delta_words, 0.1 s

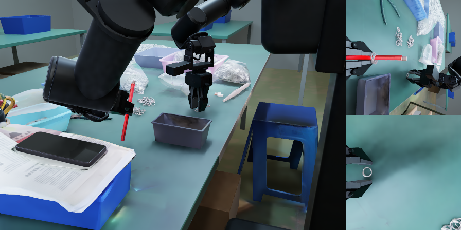R 87 370 1085, -1 100 1, -61 -1 79, 31. L -122 289 821, 30 50 81, 94 0 -34, 10. Camera 389, 0 35 94, 100 0 0

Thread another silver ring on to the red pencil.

R right 1 down 6 tipaway 0 close 1 L right 0 close 10
